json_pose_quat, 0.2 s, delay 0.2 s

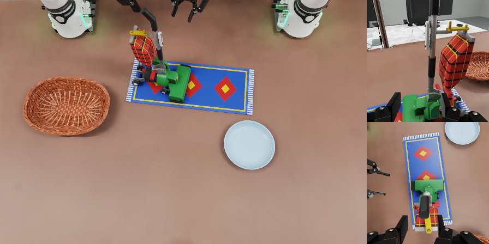R 287 -115 465, 6 26 -96, 98 -22 0, 46. L 170 -3 272, 84 -37 -39, -41 -91 -2, 59. Camera 844 27 1039, -33 -2 -94, -2 100 -2
{"right": {"position": [0.287, -0.115, 0.465], "rotation": [0.083, -0.774, -0.619, -0.103], "gripper": 0.046}, "left": {"position": [0.170, -0.003, 0.272], "rotation": [0.108, 0.815, -0.179, 0.540], "gripper": 0.059}}

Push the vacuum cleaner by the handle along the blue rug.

{"right": {"position": [0.290, -0.101, 0.434], "rotation": [0.085, -0.775, -0.617, -0.106]}, "left": {"position": [0.170, -0.005, 0.271], "rotation": [0.108, 0.816, -0.178, 0.539], "gripper": 0.060}}
